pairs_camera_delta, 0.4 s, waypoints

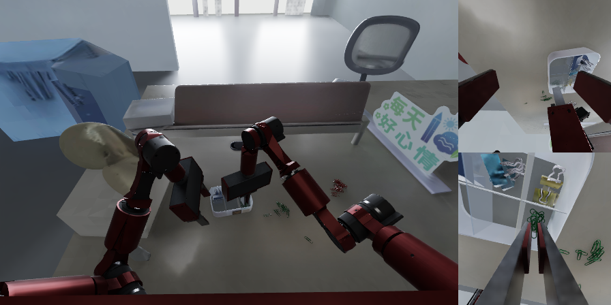R 56 169 776, 0 71 70, 90 -31 31, 7. L -74 168 668, 35 66 66, -1 -70 71, 92. Base. Head 0 45. Camera 717, -1 -71 -71

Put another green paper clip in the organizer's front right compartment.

R: position x=+3 y=+9 z=+10 rotation rx=+0.1 ry=+0.5 rz=-0.3 grip=-2 | L: position x=+0 y=+0 z=+0 rotation rx=+0.0 ry=-0.1 rz=+0.0 grip=-1 | base forward=+0 left=+0 turn_left=+0.0 | head pan=+0.0 tilt=-0.1
